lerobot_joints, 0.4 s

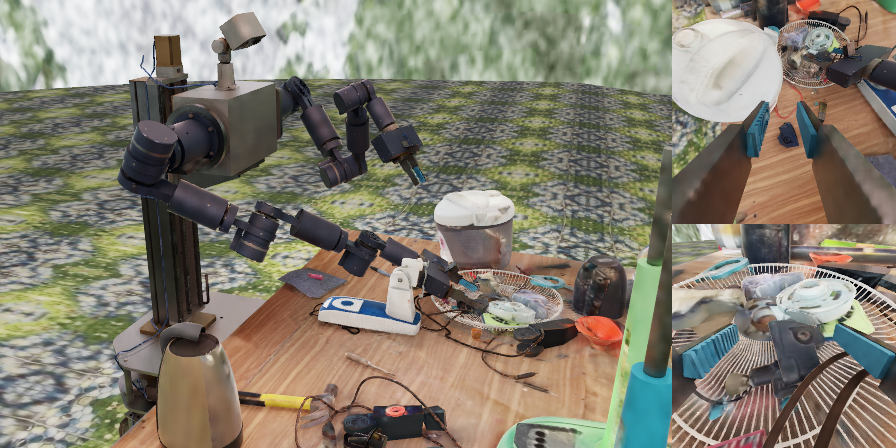R joints 151 -111 -28 8 16 -17 -84, 719 -63 45, 86 20 -47, 23 -97 0, 92. L joints -129 -108 134 -117 4 122 -28, 506 185 266, 59 -20 -78, -33 -94 0, 26. Camera 950 -1740 846, -32 88 -34, 94 34 0
{"right_j1.pos": 151.0, "right_j2.pos": -111.4, "right_j3.pos": -27.7, "right_j4.pos": 7.7, "right_j5.pos": 15.5, "right_j6.pos": -17.0, "right_j7.pos": -84.1, "right_grip.pos": 100, "left_j1.pos": -129.2, "left_j2.pos": -107.8, "left_j3.pos": 134.1, "left_j4.pos": -116.6, "left_j5.pos": 3.5, "left_j6.pos": 122.3, "left_j7.pos": -27.8, "left_grip.pos": 29}

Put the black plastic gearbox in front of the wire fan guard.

{"right_j1.pos": 153.1, "right_j2.pos": -109.5, "right_j3.pos": -39.1, "right_j4.pos": 10.2, "right_j5.pos": 23.3, "right_j6.pos": -16.1, "right_j7.pos": -79.3, "right_grip.pos": 100, "left_j1.pos": -129.2, "left_j2.pos": -107.8, "left_j3.pos": 134.1, "left_j4.pos": -116.6, "left_j5.pos": 3.5, "left_j6.pos": 122.3, "left_j7.pos": -27.8, "left_grip.pos": 26}
